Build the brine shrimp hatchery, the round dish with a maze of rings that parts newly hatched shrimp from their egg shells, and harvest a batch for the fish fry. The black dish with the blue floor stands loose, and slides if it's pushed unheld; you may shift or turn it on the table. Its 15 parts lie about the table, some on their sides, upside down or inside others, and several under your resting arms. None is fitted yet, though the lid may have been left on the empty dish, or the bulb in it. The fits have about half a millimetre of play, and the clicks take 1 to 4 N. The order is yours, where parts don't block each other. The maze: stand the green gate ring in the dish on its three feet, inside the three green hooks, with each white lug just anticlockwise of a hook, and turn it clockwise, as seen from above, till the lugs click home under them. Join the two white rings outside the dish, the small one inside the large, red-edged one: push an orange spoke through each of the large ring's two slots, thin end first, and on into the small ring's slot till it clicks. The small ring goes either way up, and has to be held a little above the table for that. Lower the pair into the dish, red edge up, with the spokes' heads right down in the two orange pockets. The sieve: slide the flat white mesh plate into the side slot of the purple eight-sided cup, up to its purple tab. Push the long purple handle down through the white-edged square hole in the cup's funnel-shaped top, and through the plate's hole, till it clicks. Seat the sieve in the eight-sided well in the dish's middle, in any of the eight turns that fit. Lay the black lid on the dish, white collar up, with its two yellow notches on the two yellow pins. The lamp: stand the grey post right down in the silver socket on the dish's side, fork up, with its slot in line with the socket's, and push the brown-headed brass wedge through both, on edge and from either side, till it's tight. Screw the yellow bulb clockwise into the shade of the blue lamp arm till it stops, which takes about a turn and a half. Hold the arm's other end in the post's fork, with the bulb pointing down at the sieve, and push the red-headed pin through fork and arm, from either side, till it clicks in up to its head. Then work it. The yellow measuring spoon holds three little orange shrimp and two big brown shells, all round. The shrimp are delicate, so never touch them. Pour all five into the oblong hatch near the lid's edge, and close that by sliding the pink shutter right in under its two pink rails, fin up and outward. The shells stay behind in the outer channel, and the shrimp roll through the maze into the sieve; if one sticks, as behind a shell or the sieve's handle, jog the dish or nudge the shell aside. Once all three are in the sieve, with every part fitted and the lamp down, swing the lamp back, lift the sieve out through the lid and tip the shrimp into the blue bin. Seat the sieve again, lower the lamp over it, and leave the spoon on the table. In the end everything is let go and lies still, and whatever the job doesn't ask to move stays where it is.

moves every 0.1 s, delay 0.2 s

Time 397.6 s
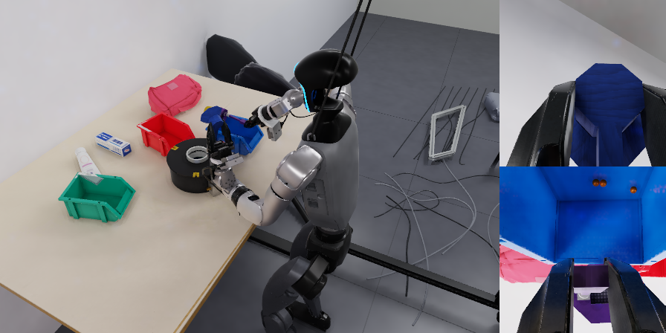C540 R495698546440570540448504415015e565656540 L476649477491402516585501553032e506698442

R508488494485500479490
R507488496485501479490
R507488497485501479490
R505488499485501479490
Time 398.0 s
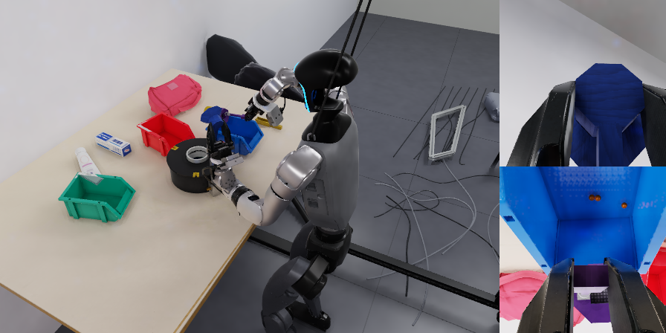C540 R496692545459587529449504414015e557651540 L476649477491402516585501553032e506698442

R503487500485501479490
R504493501490501486490
R505499502494501494490
R505503502498501498490
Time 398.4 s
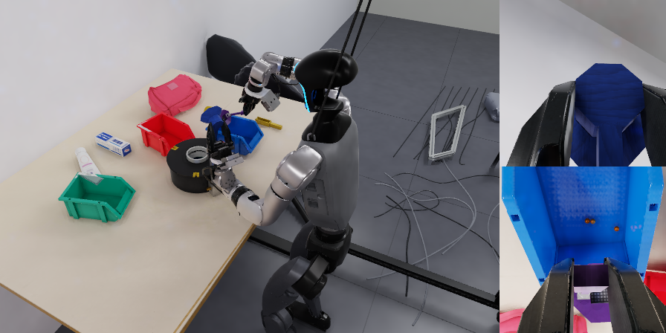C540 R496687544479596516450504414015e546647537 L476649477491402516585501553032e506698442

R502501499
hold
hold
hold
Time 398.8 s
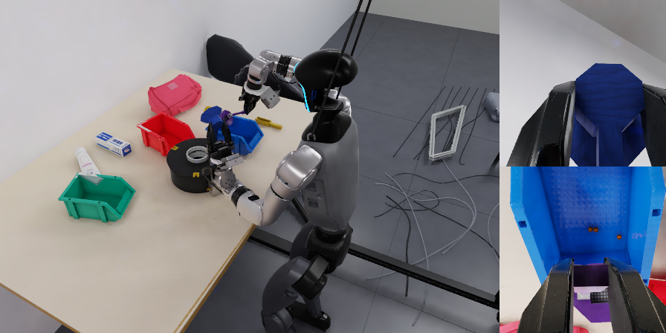C540 R497686545484598513449503414016e544646536 L476649477491402516585501553032e506698442

hold
hold
hold
R489496492493508505490
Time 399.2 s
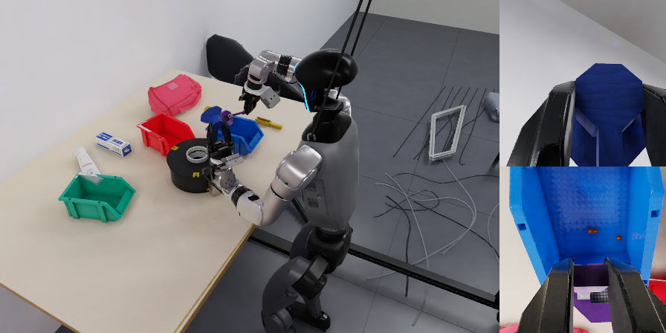C540 R497686544484598512449502414016e544646536 L476649477491402516585501553032e506698442

R478492484486517510490
R471488479481523512490
R469487476479524512490
R469488477478525510490
R470489477478525508490e494496497
